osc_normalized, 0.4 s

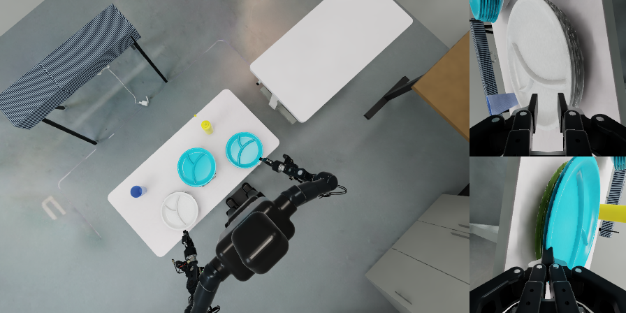R 216 -337 50, 78 27 -57, 54 19 82, 2. L 198 368 99, 79 -24 -57, -54 17 -82, 24. Camera 261 -131 1461, 7 -6 -100, -68 -74 0

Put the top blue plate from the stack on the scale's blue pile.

[0.003, 0.009, 0.006, 0.006, -0.005, 0.003, 1.00, -0.054, 0.017, 0.230, -0.004, 0.001, -0.006, 0.19]
